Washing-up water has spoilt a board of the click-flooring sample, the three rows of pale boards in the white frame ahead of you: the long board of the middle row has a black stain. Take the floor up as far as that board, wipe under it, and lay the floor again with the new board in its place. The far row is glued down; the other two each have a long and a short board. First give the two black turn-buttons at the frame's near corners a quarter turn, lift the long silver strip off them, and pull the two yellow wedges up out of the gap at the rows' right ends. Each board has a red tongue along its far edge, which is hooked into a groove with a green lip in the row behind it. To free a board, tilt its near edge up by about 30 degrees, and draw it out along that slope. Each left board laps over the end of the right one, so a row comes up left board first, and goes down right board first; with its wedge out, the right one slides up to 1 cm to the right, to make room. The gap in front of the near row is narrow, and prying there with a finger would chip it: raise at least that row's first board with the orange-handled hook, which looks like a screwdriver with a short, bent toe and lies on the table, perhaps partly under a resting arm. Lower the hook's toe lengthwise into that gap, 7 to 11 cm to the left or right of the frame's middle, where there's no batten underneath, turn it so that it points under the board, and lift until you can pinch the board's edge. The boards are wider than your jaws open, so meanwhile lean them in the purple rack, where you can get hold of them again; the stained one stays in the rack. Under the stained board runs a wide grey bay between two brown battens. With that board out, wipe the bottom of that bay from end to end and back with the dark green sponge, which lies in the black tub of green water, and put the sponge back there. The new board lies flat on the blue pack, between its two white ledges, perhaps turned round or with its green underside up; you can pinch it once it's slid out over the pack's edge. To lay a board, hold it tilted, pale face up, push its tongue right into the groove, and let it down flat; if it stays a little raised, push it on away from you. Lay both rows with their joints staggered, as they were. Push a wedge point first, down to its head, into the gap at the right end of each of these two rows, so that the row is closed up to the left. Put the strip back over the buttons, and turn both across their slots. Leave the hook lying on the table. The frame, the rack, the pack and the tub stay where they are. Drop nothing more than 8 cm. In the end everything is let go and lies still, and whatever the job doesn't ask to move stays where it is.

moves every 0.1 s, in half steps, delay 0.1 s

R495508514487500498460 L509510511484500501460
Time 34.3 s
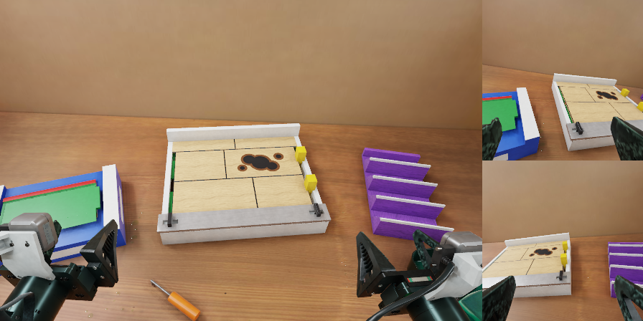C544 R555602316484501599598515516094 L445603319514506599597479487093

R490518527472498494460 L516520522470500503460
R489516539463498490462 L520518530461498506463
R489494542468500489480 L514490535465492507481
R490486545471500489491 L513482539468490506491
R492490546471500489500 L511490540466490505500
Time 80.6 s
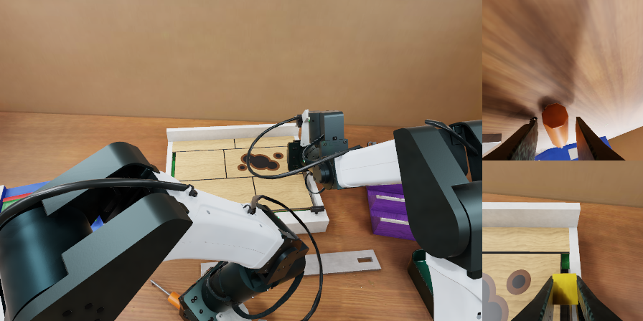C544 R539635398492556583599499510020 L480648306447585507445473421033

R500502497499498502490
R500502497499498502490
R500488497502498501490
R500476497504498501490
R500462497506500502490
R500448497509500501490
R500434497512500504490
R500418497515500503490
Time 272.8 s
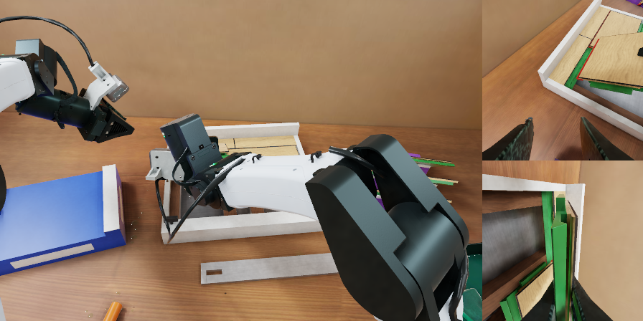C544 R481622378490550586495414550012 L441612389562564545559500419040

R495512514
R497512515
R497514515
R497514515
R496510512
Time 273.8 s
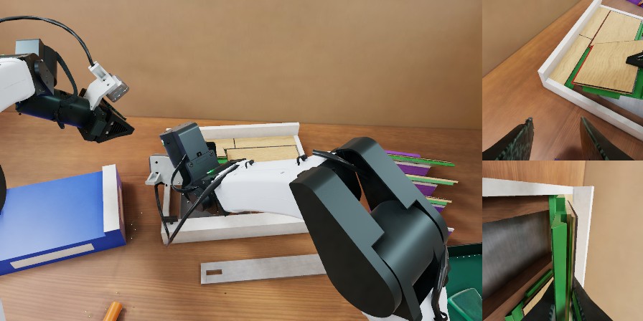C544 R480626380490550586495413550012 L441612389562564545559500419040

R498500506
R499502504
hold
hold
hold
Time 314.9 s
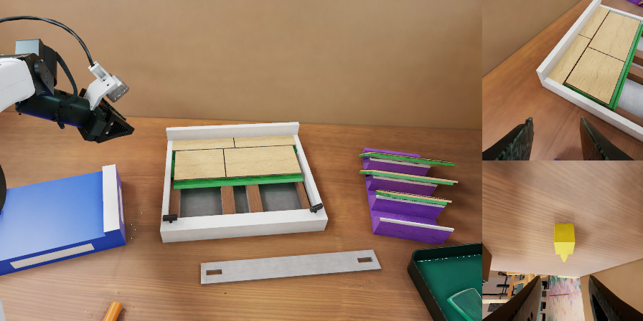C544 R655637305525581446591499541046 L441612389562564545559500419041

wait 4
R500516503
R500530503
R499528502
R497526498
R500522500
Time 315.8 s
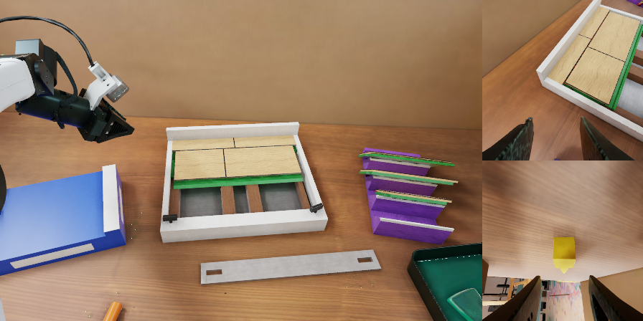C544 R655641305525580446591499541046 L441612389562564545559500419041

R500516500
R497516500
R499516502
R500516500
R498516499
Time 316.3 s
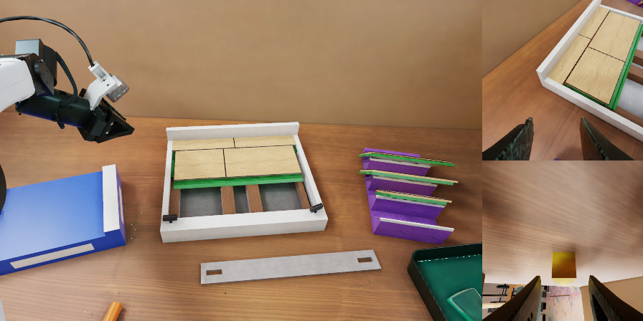C544 R655645305525581446591499541046 L441612389562564545559500419041

R498516499
R500516500
R500512500
R500506500
R499502502
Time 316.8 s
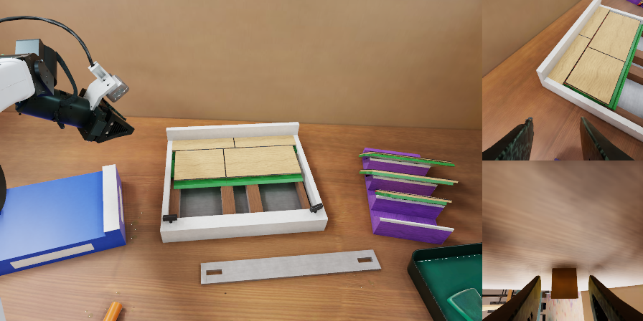C544 R655649305525580446591499541046 L441612389562564545559500419041

hold
hold
R500500500502502501464
R500500500502502501464
R499500502502502501482
R499498502502500501491
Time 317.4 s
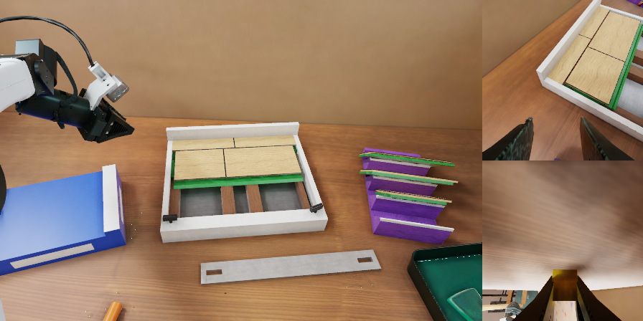C544 R655649305525580446591499541019 L441612389562564545559500419041

R499498502502500501491
R499498502500500503491
R500474503504500498490
R499452504507500493490
R499430512514500488490
R497408518518500486490
R494392533523500482490
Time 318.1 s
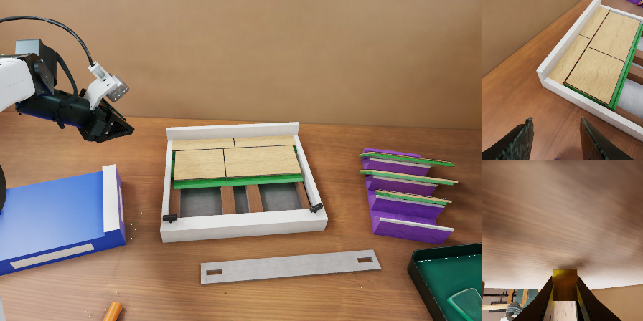C544 R654647305525581447592499540019 L441612389562564545559500419041

R490392545523500482490
R482398566529500481490
R480396582532500479490
R473390594539502477490
R469386604545502476490
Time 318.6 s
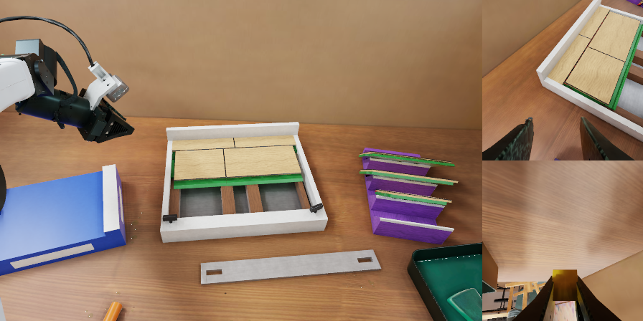C544 R651634314531584456591488540019 L441612389562564545559500419041

R466396599545504479490
R463406589543504482490
R464416577539504487490
R462418576538504488490
R458416578541504488490
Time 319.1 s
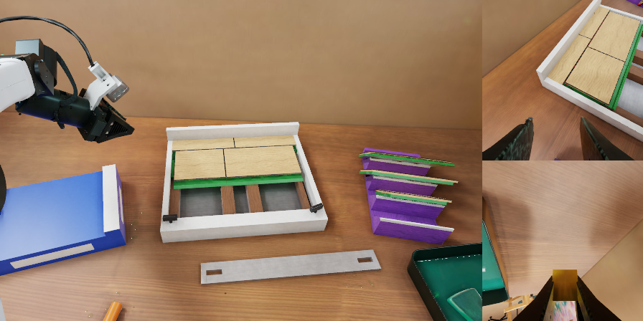C544 R645623331538588473589472535019 L441612389562564545559500419041

R454416580543502489490
R450418580543502489490
R448416581544502490490
R450416580546504491490
R448416578546502494490
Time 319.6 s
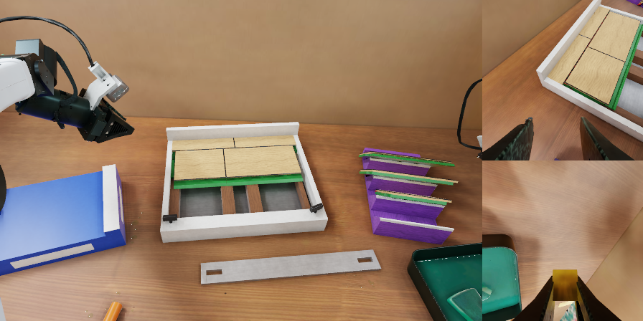C544 R636617346541590488589464529019 L441612389562564545559500419041

R445418576546502494490
R445418572545502496490
R438420571546502498490
R435420572546502498490
R437422566544502500490
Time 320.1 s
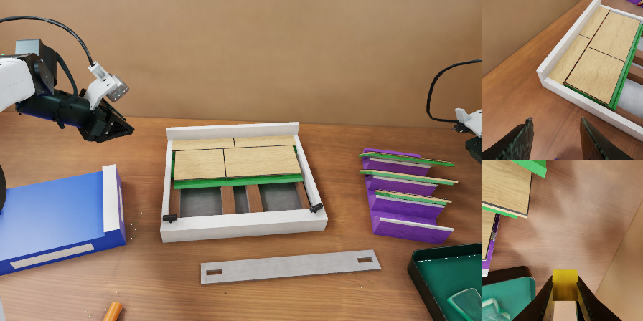C544 R626613359541591505588458521019 L441612389562564545559500419041

R433424562543500502490
R431424561544500505490
R431430554541500505490
R424440551539500508490
R419448547537498510490
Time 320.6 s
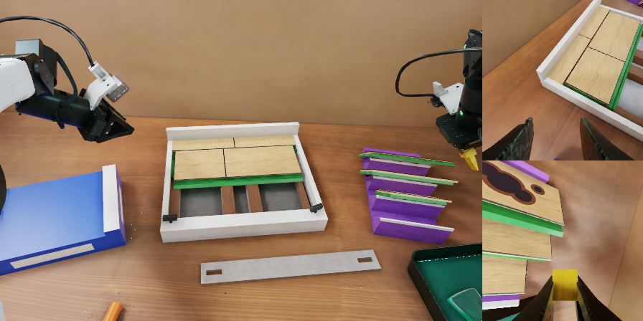C544 R614608373540588525589456513019 L441612389562564545559500419041

R421450541536498511490
R417450539535498513490
R416450538537498514490
R420450536535498513490
R416452530534496515490
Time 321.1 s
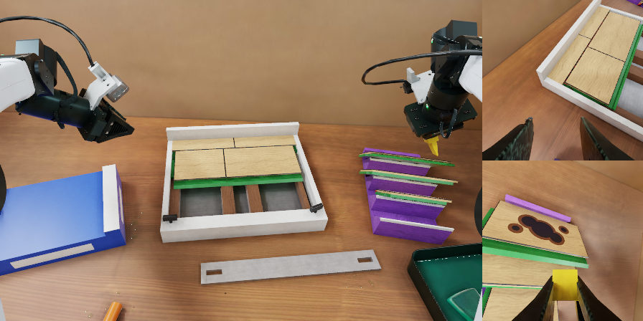C544 R599608383534585541591460507019 L441612389562564545559500419041

R413454531533496516490
R414454527531496518490
R410456526531496518490
R408458522532494521490
R410458519530494520490
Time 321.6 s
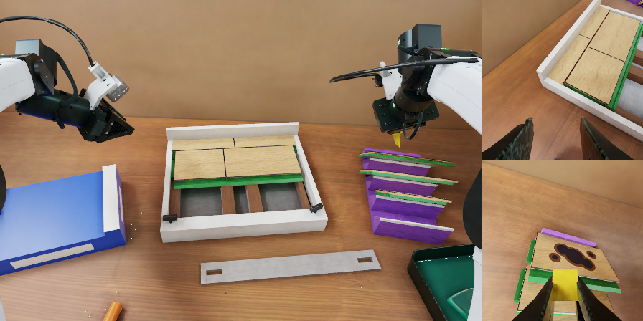C544 R584609391526580555594467503019 L441612389562564545559500419041

R408462517529494521490
R407462516531494522490
R416462510528494520490
R415466505526494522490
R414466507528492523490
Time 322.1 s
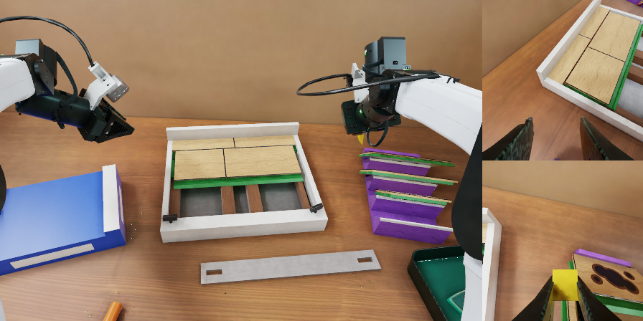C544 R567612396515573566597477503019 L441612389562564545559500419041

R420466504524492522490
R417472502522492521490
R414476502524492522490
R431474497520492520490
R433484493518492520490
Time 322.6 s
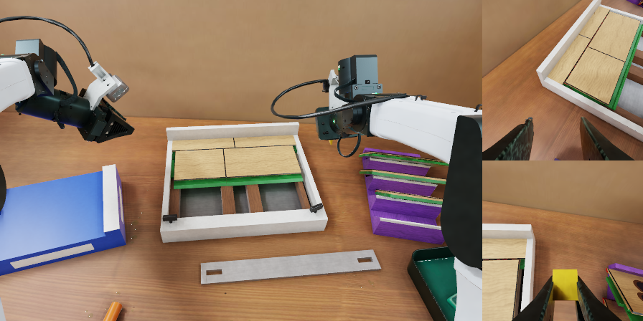C544 R553617398504566575599488505019 L441612389562564545559500419041

R438486497519492519490
R444484496515494516490
R449494492512494514490
R459498495511494513490
R467504494507496510490
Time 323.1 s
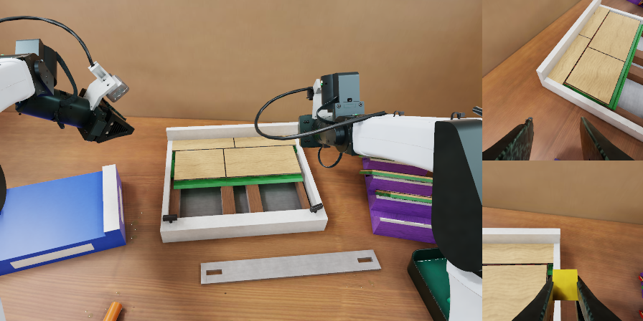C544 R543620399496560580600496508019 L441612389562564545559500419041

R476508495504496508490
R481512496504496505490
R484516495
R484520495
R484518495
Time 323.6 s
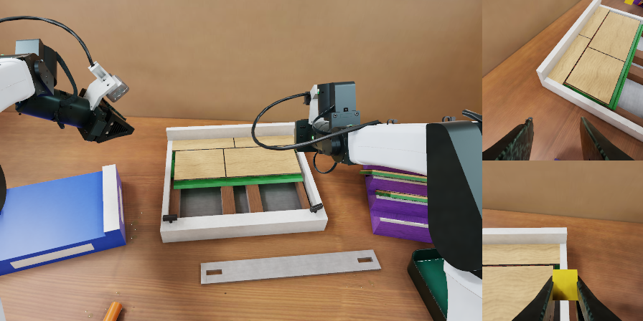C544 R541622399494557582600499508019 L441612389562564545559500419041

R485516497
R485512497
R486506495
R486502495
R485498497
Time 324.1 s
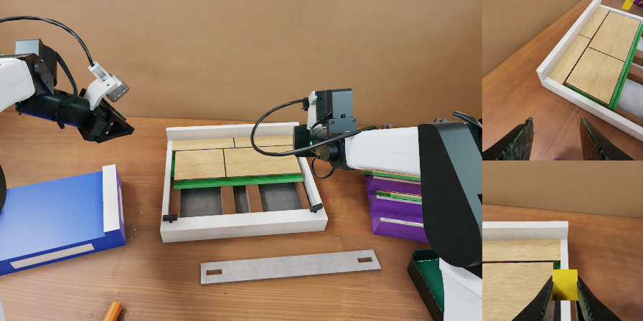C544 R541625399494558581600499508019 L441612389562564545559500419041

R485496497
R485496497
R485496497
R488496496
R494496498
R497494500
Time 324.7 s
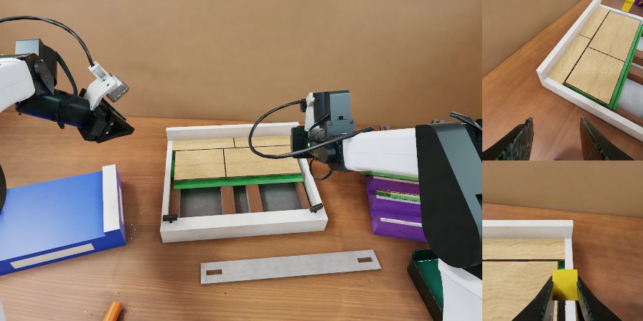C544 R539626398492558581600500510019 L441612389562564545559500419041

R500492500
R500494500
R500494500
R500494500
R500494500
R500494500
R500494500
R500494500
R500494500
R500494500
R500494500
R500494500
R500494500
R500494500
R499494502
R499492502
R502502501500500500490
R502510501497500500490
R500518500
R500528500496500499490
R500536500
R500546497493500500490
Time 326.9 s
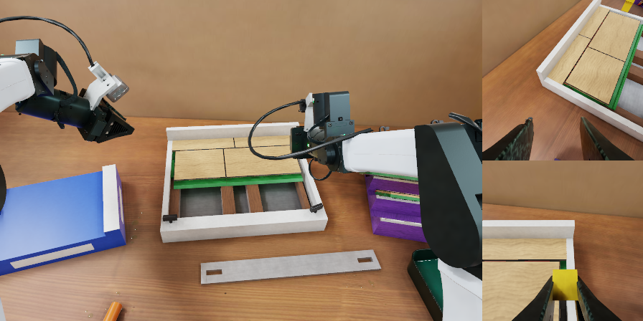C544 R539626398492557582600500510019 L441612389562564545559500419041

R500556497491500499490
R499564494491500499490
R499566494491500499490
R500570493488500499490
R501570496488500499490
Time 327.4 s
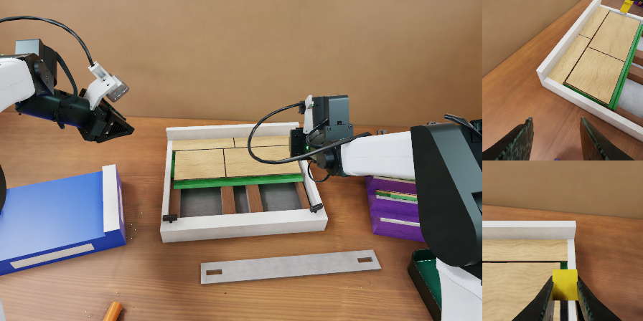C544 R539627398491555583599500510019 L441612389562564545559500419041

R501564496490500497490
R502564494490500497490
R502566494490500497490
R501564496490500497490
R502560494490500497490
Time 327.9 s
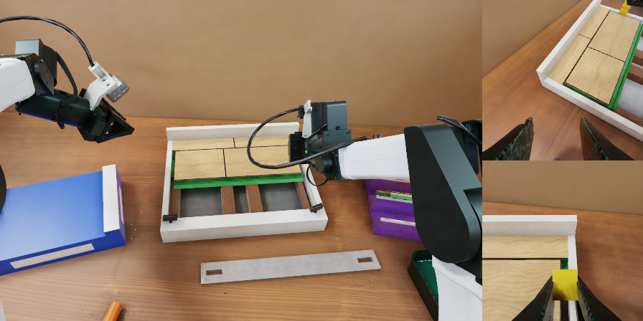C544 R539630399491556583599500510019 L441612389562564545559500419041

R502554494490500497490
R502550494490500497490
R502550494490500497490
R502550494490500497490
R501542496491500499490
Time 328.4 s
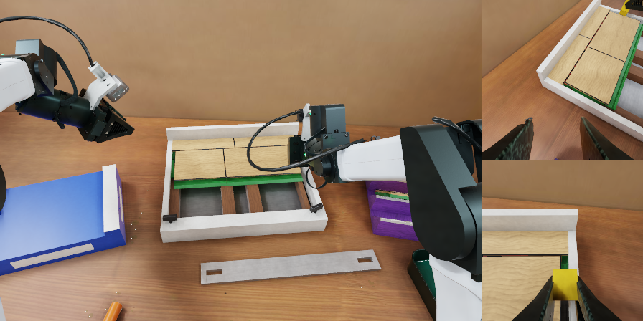C544 R539633398492557582600500510019 L441612389562564545559500419041

R500524497
R500510497
R500510497
R500504497497500500521
R501500498497500500521
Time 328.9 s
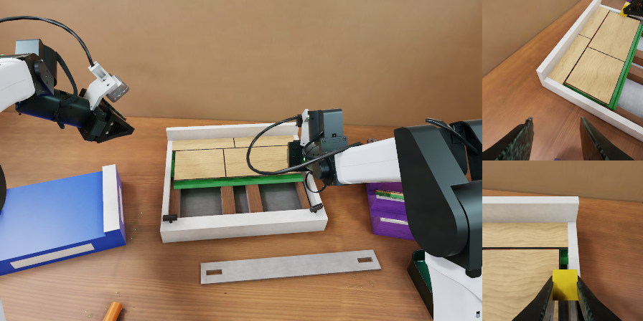C544 R539636398492559581600500510022 L441612389562564545559500419041

R500498500498500499515
R500488503
R500470497
R501452488
R502432484
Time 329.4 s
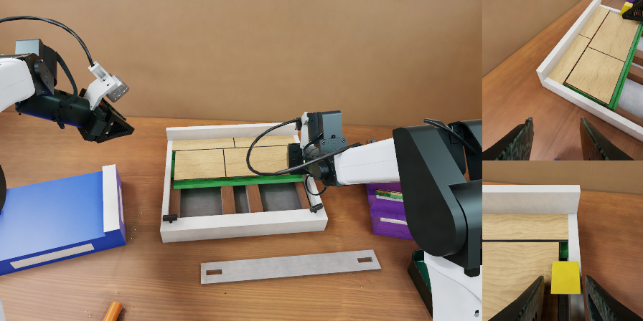C544 R539638397492561579600500510040 L441612389562564545559500419041

R504412478506500502500
R502404484510500503500
R503400490513500502500
R501418496513500502500
R501438496510500503500
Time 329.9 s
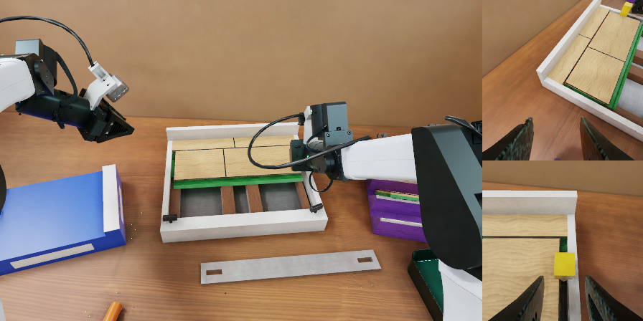C544 R539633393493563577599499510040 L441612389562564545559500419041

R519436484509494491500
R538422471506488482500
R557404462508480471500
R567394462511474464500
R558412475512478469500
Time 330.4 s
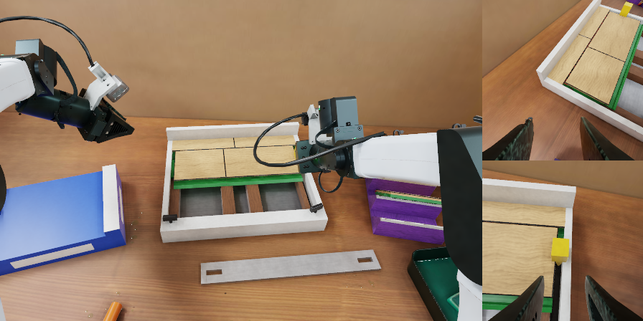C544 R543627387493567574598492517040 L441612389562564545559500419041

R555428468509476467500
R558438458507472463500
R572436448506470458500
R576428449508468454500
R574432450508466451500
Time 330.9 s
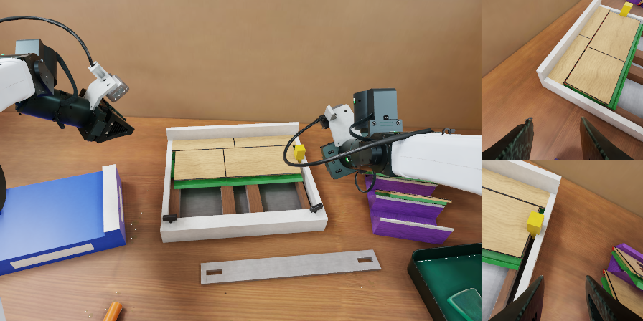C544 R555621379496570572591473532040 L441612389562564545559500419041

R570442447507464453500
R572450446505462452500
R572456446505462452500
R572460446506462450500
R570466445505462449500
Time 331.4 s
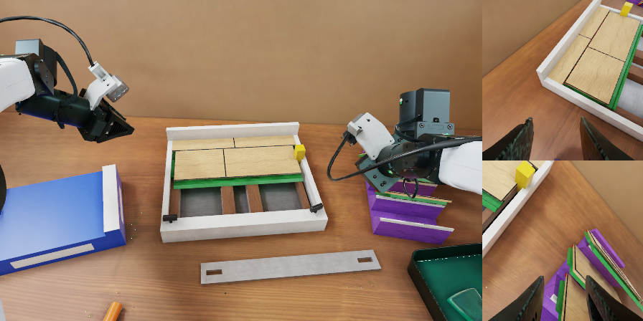C544 R567617369500572569574454548040 L441612389562564545559500419041

R568472443502462450500
R568476443502462450500
R568482443504462451500
R567486442502462450500
R562492449502464452500
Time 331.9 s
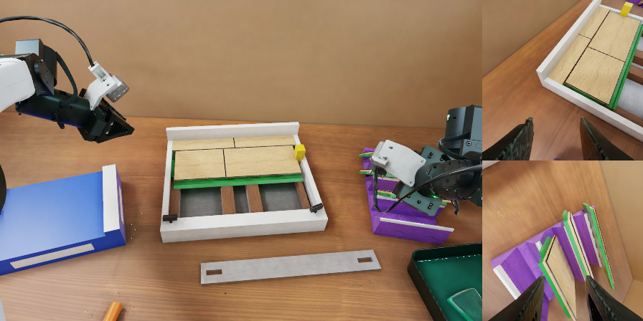C544 R583619356506574567545438564040 L441612389562564545559500419041

R555490458506466455500
R540486469506472465500
R531490481506478472500
R527490493509482477500
R524490495507488483500
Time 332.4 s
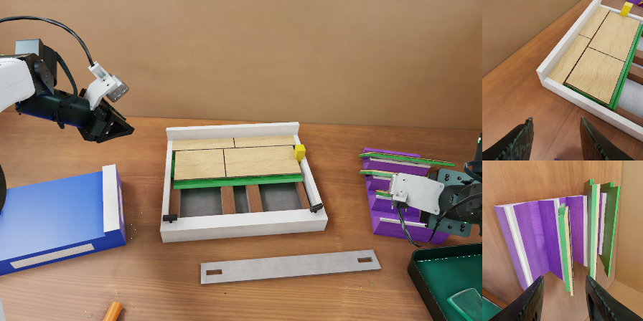C544 R591623349511574567520433571040 L441612389562564545559500419041

R516494502505492489500
R511496508506494492500
R510502510504496495500
R509506509
R507504510
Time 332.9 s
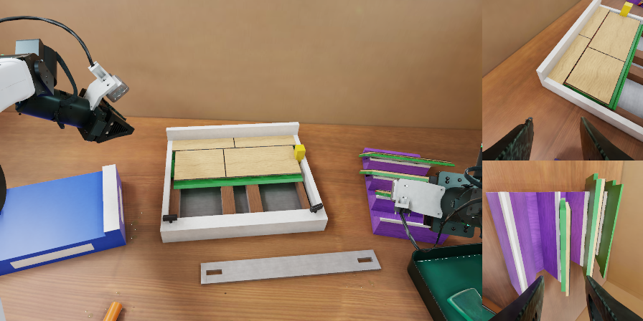C544 R593625350511572568513431571040 L441612389562564545559500419041

R508498513505498496500
R509496511505498496500
R509492509505500496500
R508486506505500496500
R509484504505500496500
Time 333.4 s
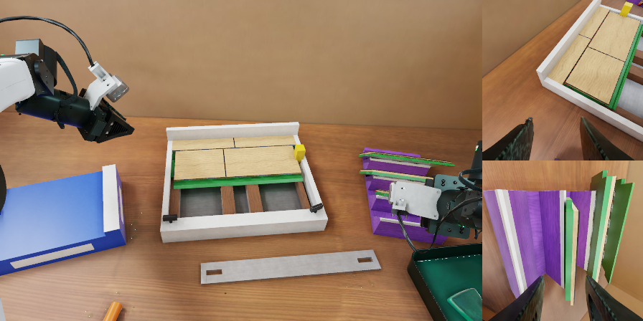C544 R594627352511573568513432572040 L441612389562564545559500419041

R509484504505500496500
R509482504505500496500
R509482504505500496500
R508484503505500496500
R506484505507500497500
R503486502
R503488500
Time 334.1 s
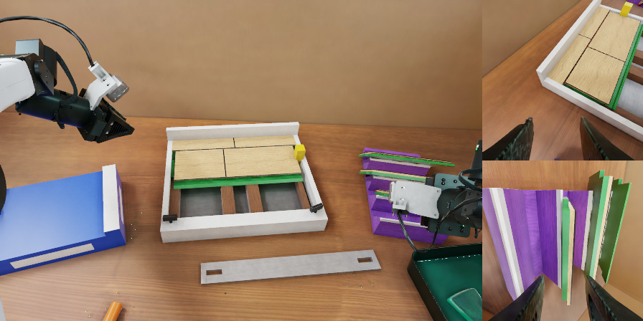C544 R594627352512572569512431571040 L441612389562564545559500419041

R501490498
R501490498
R501492498
hold
hold
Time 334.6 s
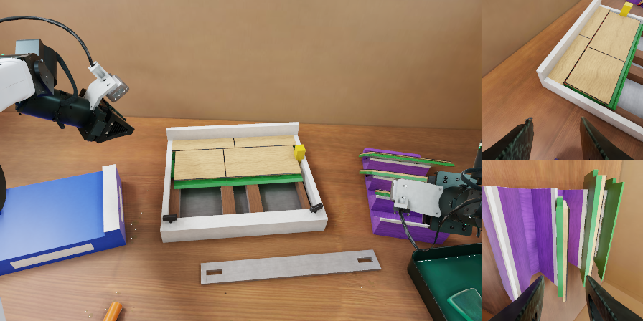C544 R594625352512571570511429570040 L441612389562564545559500419041

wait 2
R500510507
R499516514497500500500
R500524520
R501534526494502501500
R504526522
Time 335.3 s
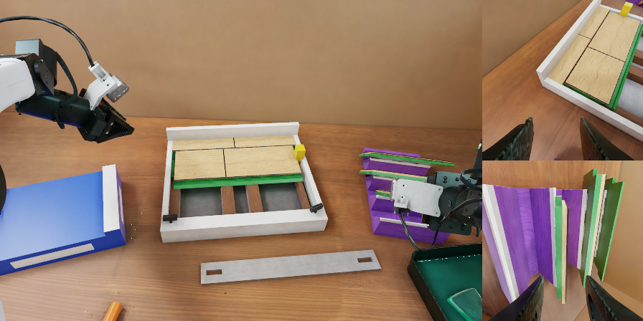C544 R595627353512571570511429570040 L441612389562564545559500419041

R505518524
R504516525
R503518527
R502522524
R502520524
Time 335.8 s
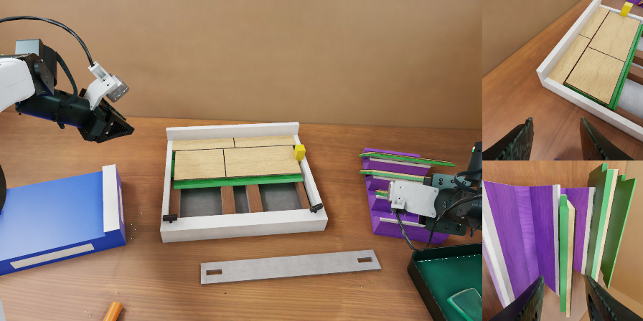C544 R595630355512571570512429570040 L441612389562564545559500419041

R501520526
R501518523
R499514519
R500510517
R498508516
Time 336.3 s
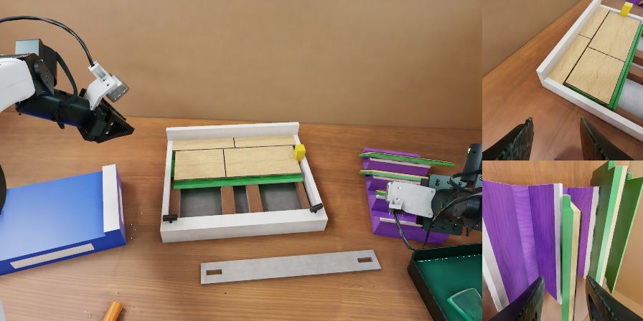C544 R596632357511571569512430570040 L441612389562564545559500419041

R498508516
R499508514
R499508514
R500508510
R501504506
hold
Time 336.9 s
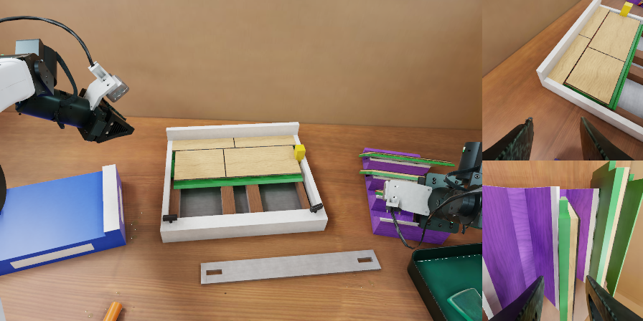C544 R595633359512571569512430570040 L441612389562564545559500419041

hold
hold
hold
hold
R499500502499498502466 L529500494500502500500
R499500502500498500466 L557500487500504500500
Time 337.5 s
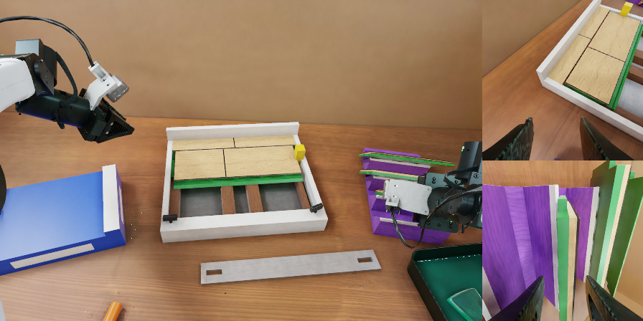C544 R596633359513571569512430570030 L441612389562564546559500419041

R500500500500500500486 L580500474498506499500
R500502497498500499495 L595486468500508500500
R500502497500500500495 L592474468502506501500
R498502499499500502495 L556474477
L554482477502500501500
